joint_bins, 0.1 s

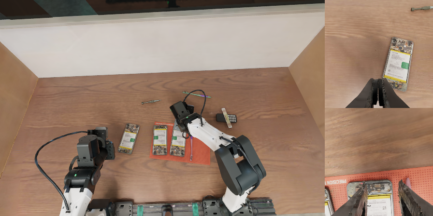R joints 27 109 68 -31 14 37, 379 -106 49, 39 -9 -92, -22 -98 0, 35. L joints -1 50 34 -31 0 -1, 266 252 152, 69 1 -73, 1 -100 0, 0. Camera 35 3 873, 48 0 -88, -3 -100 -2

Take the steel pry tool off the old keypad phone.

113 128 135 113 120 109 100 128 128 128 128 128 128 0
